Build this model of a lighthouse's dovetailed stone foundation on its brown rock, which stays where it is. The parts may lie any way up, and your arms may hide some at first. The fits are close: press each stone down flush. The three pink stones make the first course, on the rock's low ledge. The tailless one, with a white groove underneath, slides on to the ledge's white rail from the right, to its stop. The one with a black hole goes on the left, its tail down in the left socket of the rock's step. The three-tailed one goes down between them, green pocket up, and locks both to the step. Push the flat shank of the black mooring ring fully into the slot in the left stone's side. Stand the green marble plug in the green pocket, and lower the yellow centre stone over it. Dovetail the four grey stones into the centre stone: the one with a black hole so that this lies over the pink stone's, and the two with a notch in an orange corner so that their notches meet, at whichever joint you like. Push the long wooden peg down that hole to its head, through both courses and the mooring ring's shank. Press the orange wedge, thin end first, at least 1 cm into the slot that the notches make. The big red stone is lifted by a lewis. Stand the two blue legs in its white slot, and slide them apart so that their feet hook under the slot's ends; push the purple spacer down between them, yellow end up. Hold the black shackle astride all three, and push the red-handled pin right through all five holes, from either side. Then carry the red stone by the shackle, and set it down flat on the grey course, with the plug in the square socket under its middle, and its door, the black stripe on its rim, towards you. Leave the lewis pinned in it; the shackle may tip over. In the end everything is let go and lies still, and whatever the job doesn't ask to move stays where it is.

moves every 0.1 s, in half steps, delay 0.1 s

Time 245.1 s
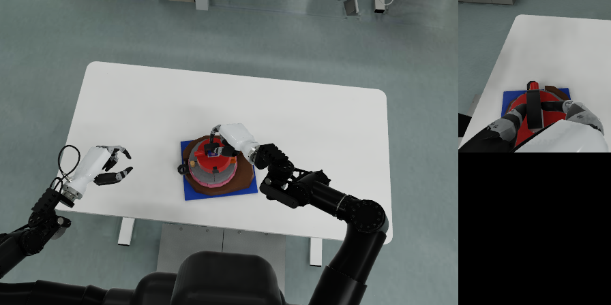C570 R491752350425565491493505600014e579695287 L435746334593531520483489598020e376691249

R498498502 L405560422529510574500e507554361
R498496502 L422550441517502553500e514524407
R498496502 L454530463508498528500
R496494502 L480518475503502516500
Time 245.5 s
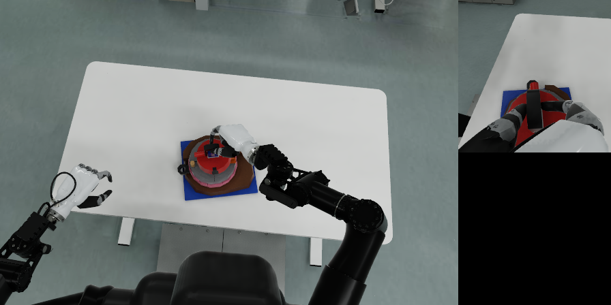C570 R491754350425565491493505600014e579696288 L420756319570568520505467594020e376700224

R498496502 L487510483503502510500
R498496502 L494504492502502506500e502486500
R498496502 Le500486506
hold
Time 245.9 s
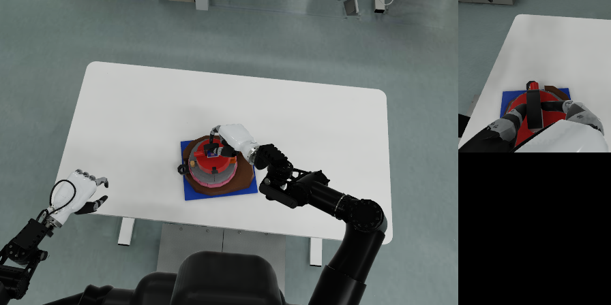C570 R491754350425565491493504600014e579696288 L417758316566572521508466594020e377700221

hold
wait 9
R498510500
R494520500500498500490
R496530498
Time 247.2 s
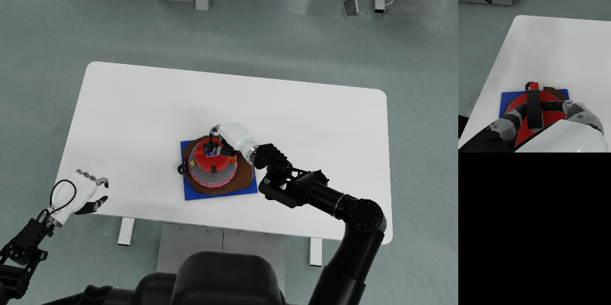C570 R490754351424565492492504600014e578696288 L417758316566572520508466594020e377699222

R500530498
R502526498
R504522498
R508518498
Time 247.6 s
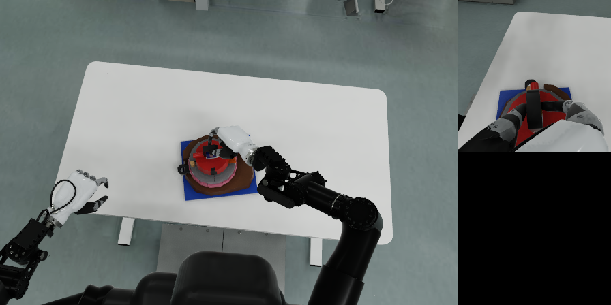C570 R490758350424565491492504600014e578699289 L417758316566572520508466594020e377699222

R510514499
R508510500
R506506500
R506506500
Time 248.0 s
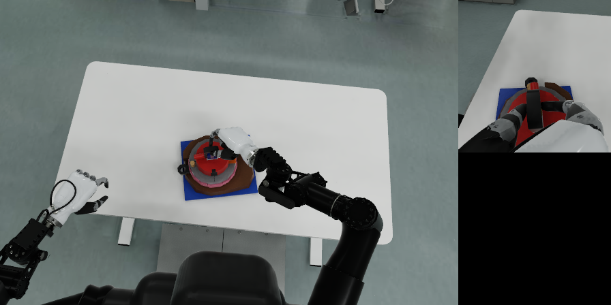C570 R490760350424565491491504600014e578700289 L417758316566572520508466594020e377699222

R506506500
R504506500
R502504498
R502504498
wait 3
R502502500498500500522
R502502500498500500522
R502502500500500500514
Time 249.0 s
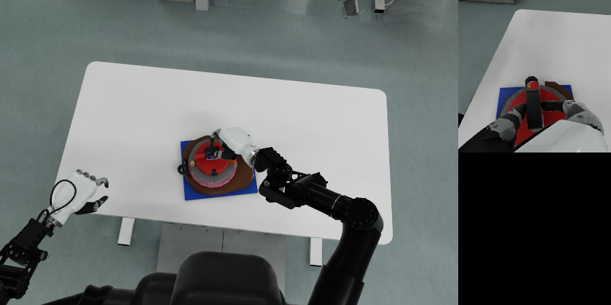C570 R491761350424565491492504600020e578700289 L417758316566572520508466594020e377699222

hold
hold
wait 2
R508482500
R516466499
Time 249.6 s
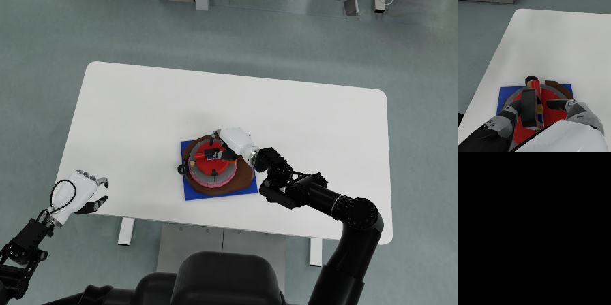C570 R491761350424565491492504600027e578700289 L417758316566572520508466594020e377699222

R545468485506504498500
R570480470510506495500
R595492454512508495500
R611496445516510495500
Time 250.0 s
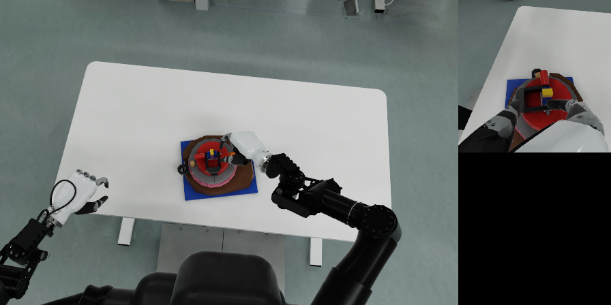C570 R501757344426567495493500600028e588695282 L417758316566572520508466594020e377699222

R618500438516510495500
R618500438516512495500
R618500438516512495500
R618500438516512495500
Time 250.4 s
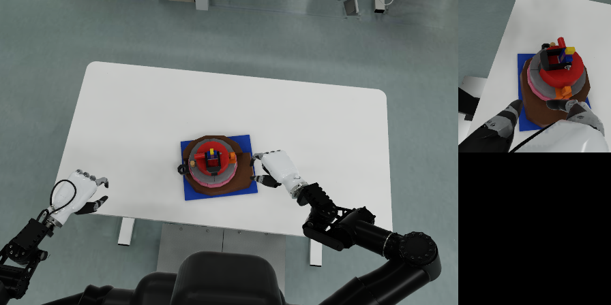C570 R524757331429570507498489599028e603692265 L417758316566572520508466594020e377699222

R618500438516512497500
R618502438516512497500
R619504440514514495500
R615504443514514495500
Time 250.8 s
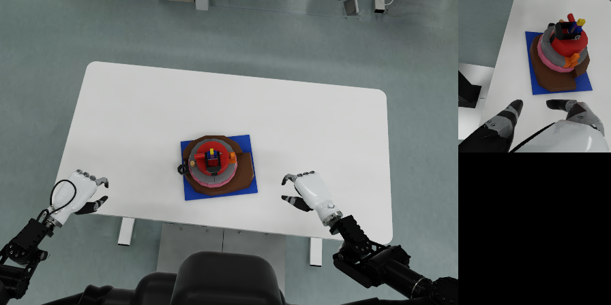C570 R546758317432571518502477597028e612692241 L417758316566572520508466594020e377699222

R597502452512512495500
R582504461510510495500
R560502472508508498500
R547504479504506498500
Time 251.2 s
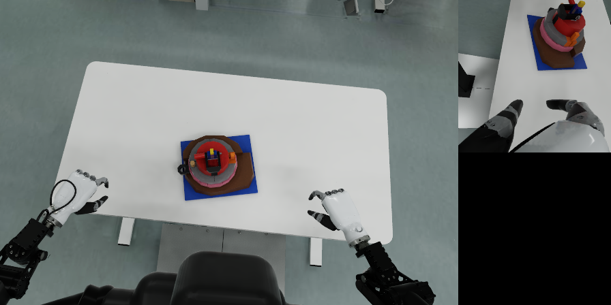C570 R563759308435571528507469595028e613690224 L417758316566572520508466594020e377699222

R531504484504504498500
R525502488
R512502493
R506502500
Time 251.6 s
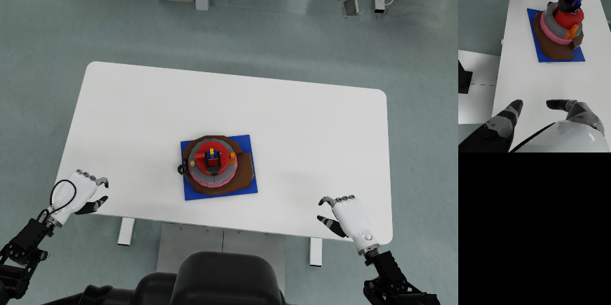C570 R569759305437571531509466594028e612690220 L417758316566572520508466594020e377699222

R502500500
hold
hold
hold
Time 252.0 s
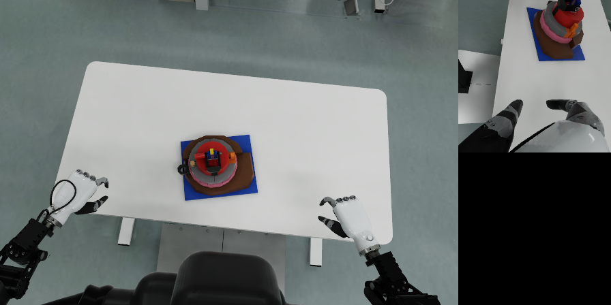C570 R570759305437571531509467594028e612690219 L417758316566572520508466594020e377699222

hold
hold
hold
hold
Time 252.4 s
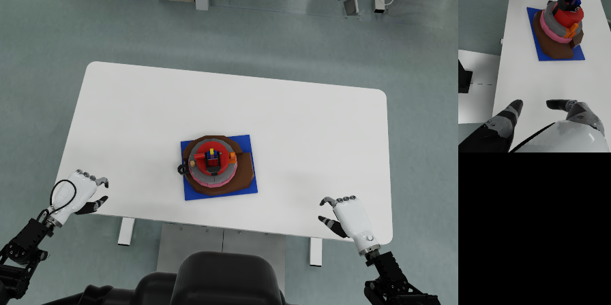C570 R570759305437571531509467594028e612690219 L417758316566572520508466594020e377699222

hold
hold
hold
hold
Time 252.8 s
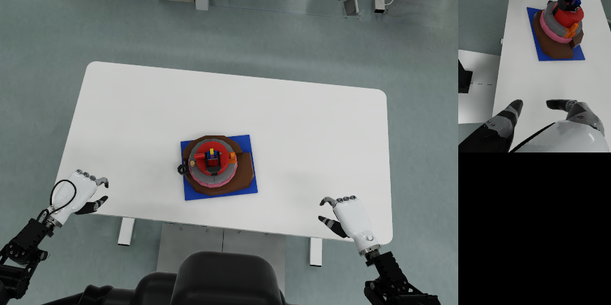C570 R570759305437571531509467594028e612690219 L417758316566572520508466594020e377699222

done
